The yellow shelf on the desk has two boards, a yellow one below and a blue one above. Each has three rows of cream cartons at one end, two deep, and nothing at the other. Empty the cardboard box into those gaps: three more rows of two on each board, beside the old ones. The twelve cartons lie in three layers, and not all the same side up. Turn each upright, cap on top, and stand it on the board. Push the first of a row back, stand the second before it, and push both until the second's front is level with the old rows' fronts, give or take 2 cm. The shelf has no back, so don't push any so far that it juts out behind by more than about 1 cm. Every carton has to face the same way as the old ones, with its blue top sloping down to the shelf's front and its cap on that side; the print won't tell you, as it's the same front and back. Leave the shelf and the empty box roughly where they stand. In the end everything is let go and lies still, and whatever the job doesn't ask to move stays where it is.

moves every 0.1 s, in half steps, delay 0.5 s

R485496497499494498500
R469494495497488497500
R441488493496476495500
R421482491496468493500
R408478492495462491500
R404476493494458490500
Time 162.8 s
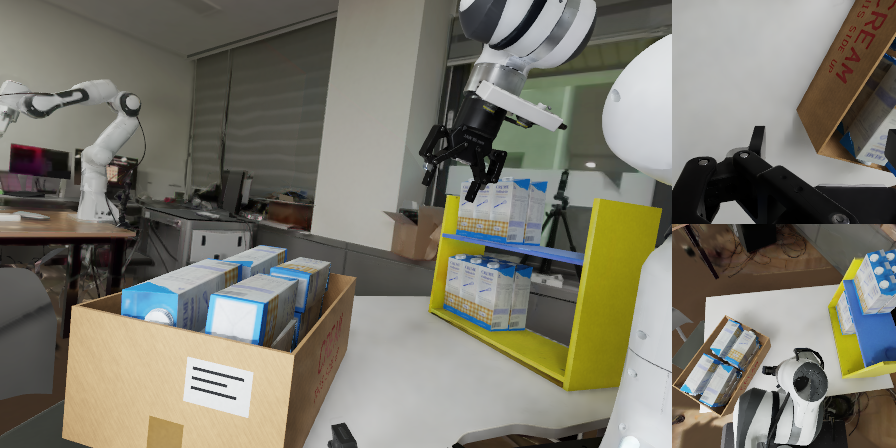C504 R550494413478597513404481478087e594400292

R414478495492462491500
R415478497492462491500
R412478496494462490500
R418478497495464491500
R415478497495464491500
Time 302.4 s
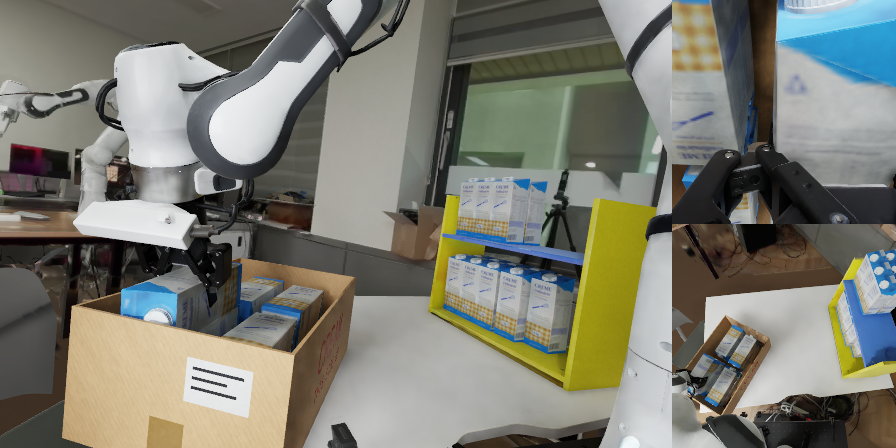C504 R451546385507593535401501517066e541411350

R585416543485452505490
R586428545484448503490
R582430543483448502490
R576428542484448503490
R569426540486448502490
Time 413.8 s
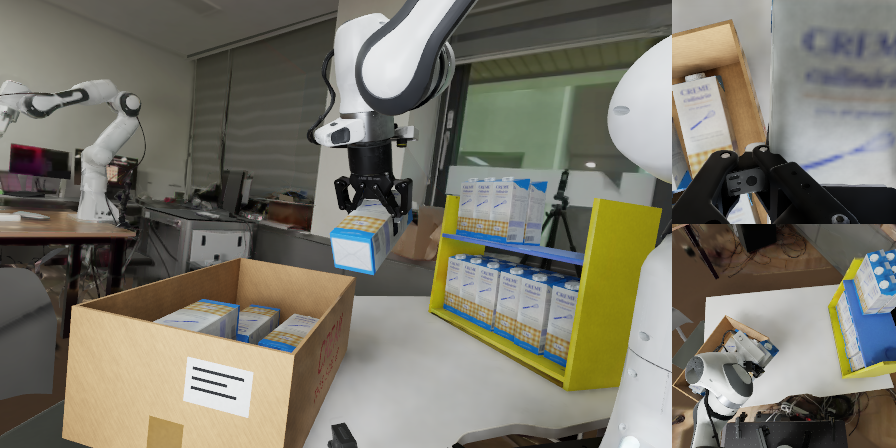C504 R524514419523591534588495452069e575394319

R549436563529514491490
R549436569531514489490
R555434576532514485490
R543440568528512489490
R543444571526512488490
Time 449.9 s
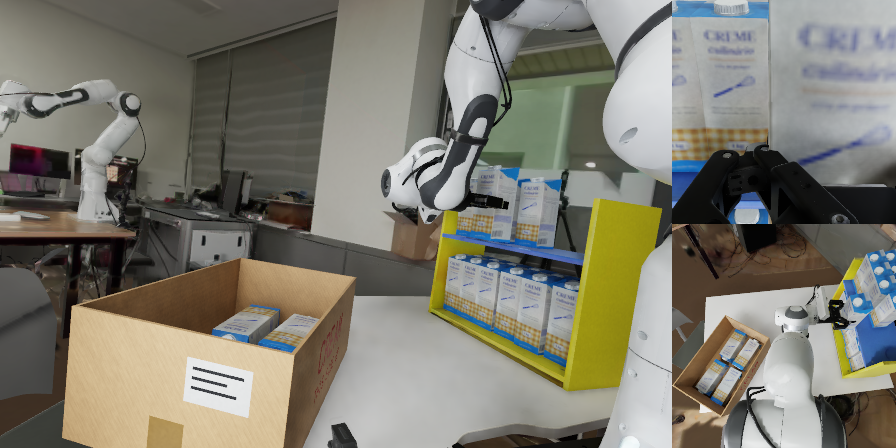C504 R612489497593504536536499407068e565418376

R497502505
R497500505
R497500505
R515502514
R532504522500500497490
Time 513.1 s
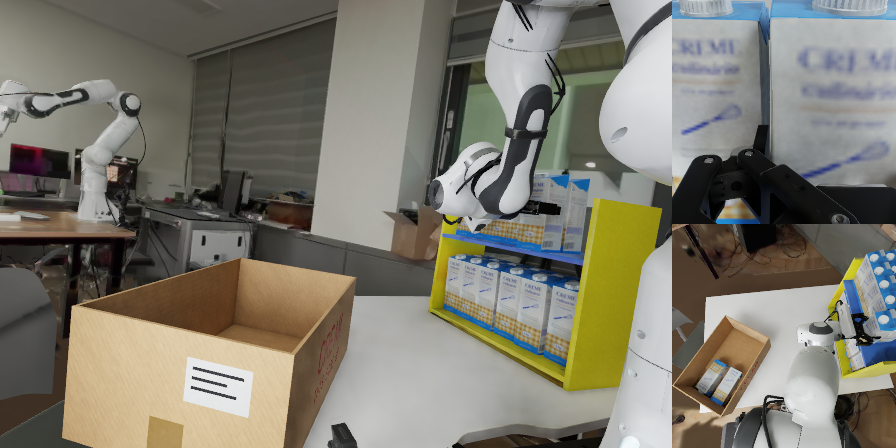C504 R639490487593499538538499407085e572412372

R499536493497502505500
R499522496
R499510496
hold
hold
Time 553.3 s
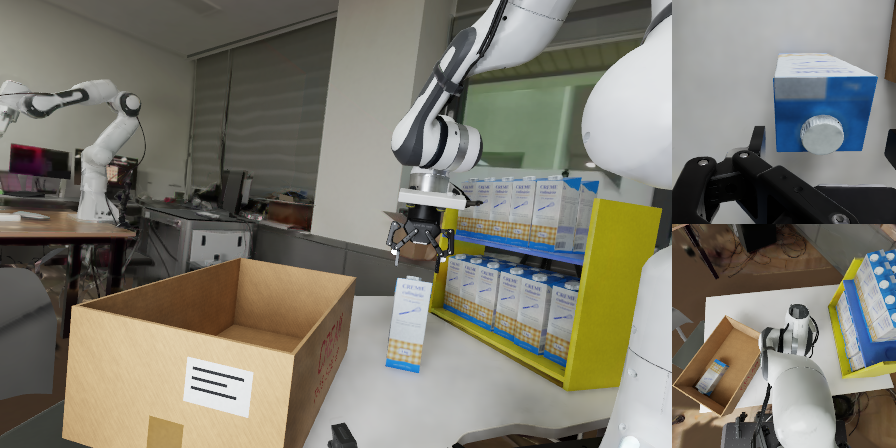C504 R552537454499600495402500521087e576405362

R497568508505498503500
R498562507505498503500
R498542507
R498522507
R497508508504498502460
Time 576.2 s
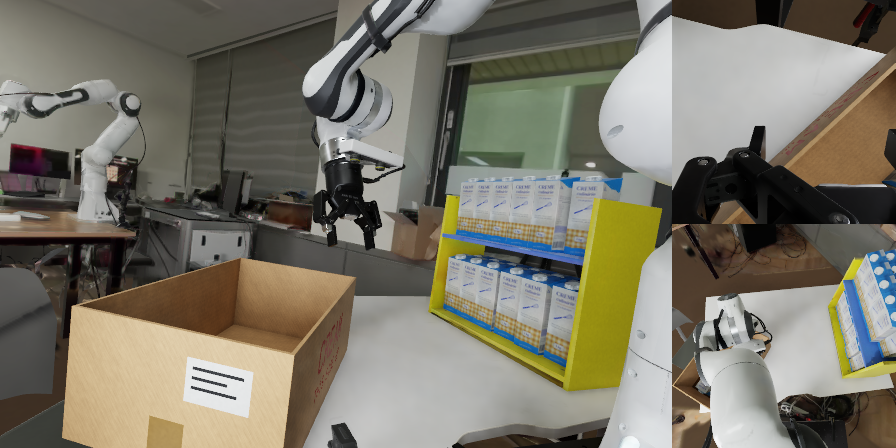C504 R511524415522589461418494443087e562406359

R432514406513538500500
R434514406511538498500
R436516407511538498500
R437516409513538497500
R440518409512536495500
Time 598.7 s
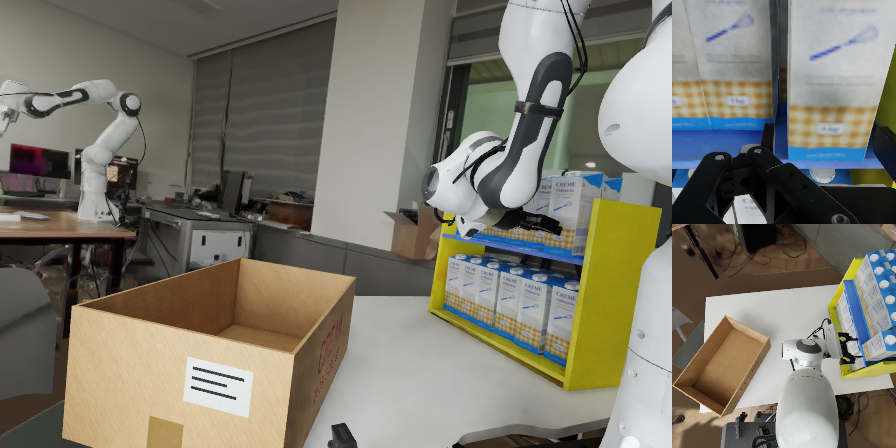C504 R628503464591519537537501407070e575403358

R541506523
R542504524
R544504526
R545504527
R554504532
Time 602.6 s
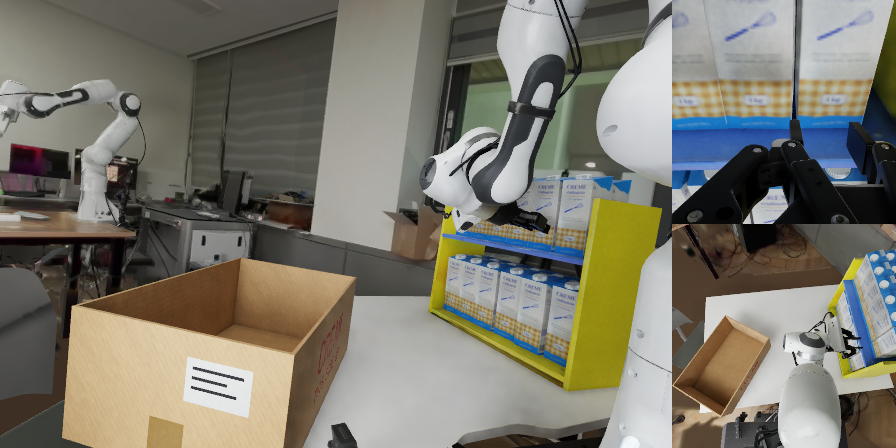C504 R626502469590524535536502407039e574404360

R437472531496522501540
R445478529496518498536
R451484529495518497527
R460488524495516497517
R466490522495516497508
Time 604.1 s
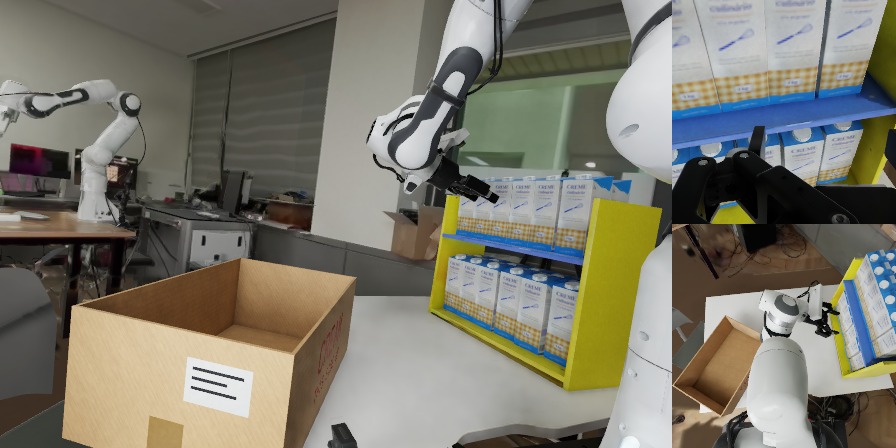C504 R598489479592536516516502401088e565409366

R500502494496506493500
R502500493496506493500
R502500493496506493500
R500502494498504494500
hold
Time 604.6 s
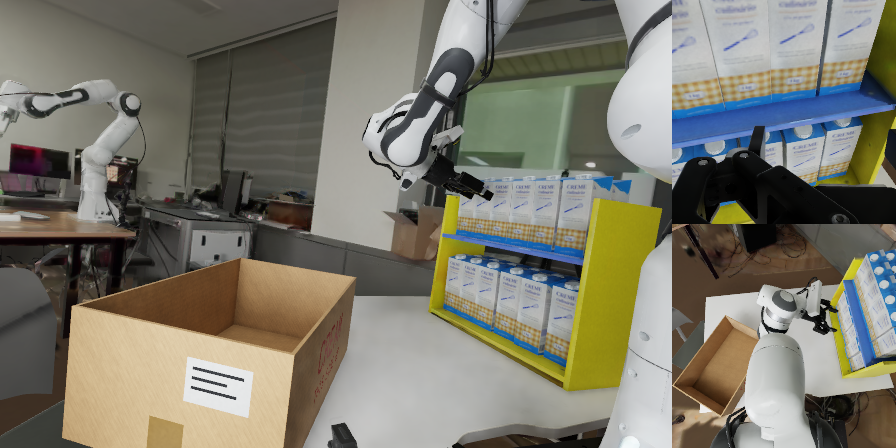C504 R596488480592537514514502401088e564411368

hold
hold
hold
hold
hold
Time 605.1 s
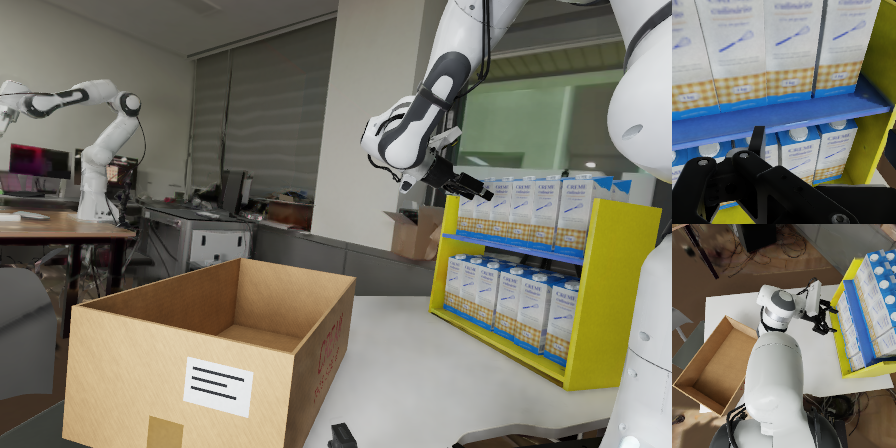C504 R596488480593534512512500401088e563412369

hold
hold
hold
hold
hold
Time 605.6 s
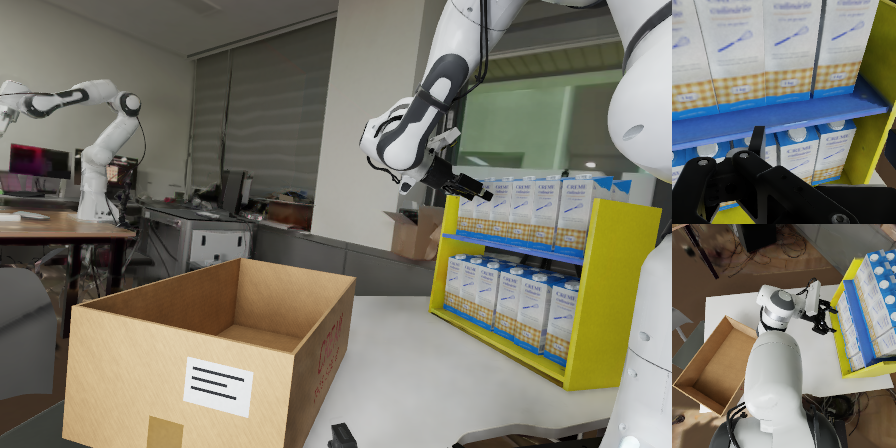C504 R596488480593534511512500401088e563413370

hold
hold
hold
hold
hold
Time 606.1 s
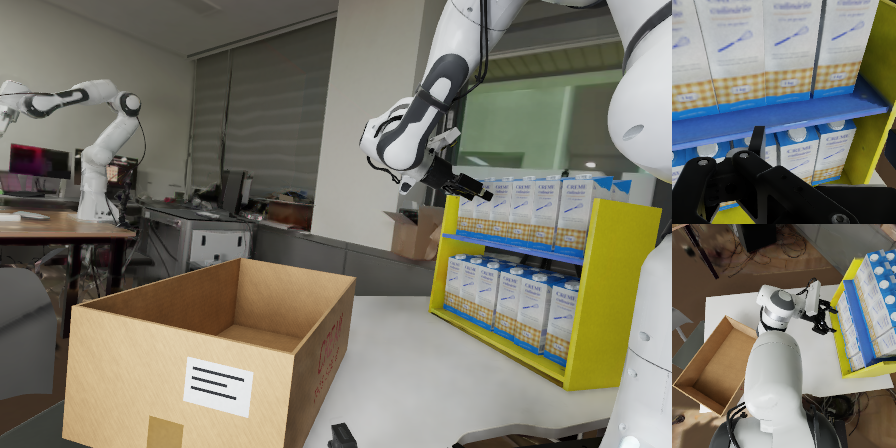C504 R596488480593534511512500401088e563413370

hold
hold
hold
hold
hold
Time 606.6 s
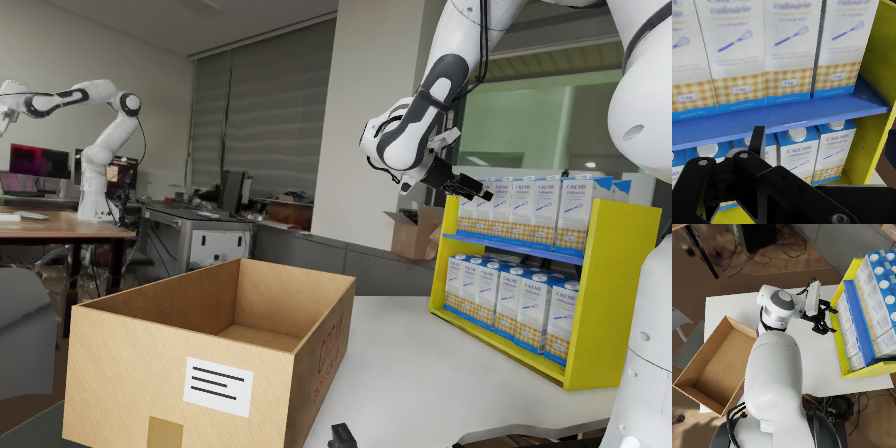C504 R596488480593534511512500401088e563413370

done
